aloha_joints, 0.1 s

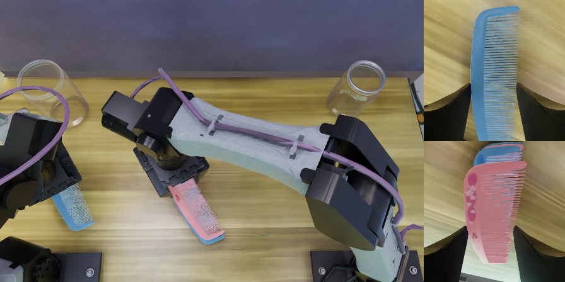R joints 63 122 99 -64 -1 32, 163 49 63, 2 5 -100, 51 -86 -4, 53. L joints -18 53 29 -45 -22 -43, 175 296 57, 43 25 -87, 49 -87 0, 53. Camera 2 -1 717, 36 -1 -93, -1 -100 1
[-0.310, 0.918, 0.500, -0.780, -0.376, -0.748, 0.61, 1.092, 2.134, 1.734, -1.116, -0.010, 0.556, 0.61]

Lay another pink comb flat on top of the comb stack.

[-0.310, 0.918, 0.500, -0.780, -0.376, -0.748, 0.49, 1.096, 2.197, 1.706, -1.082, -0.006, 0.578, 0.50]
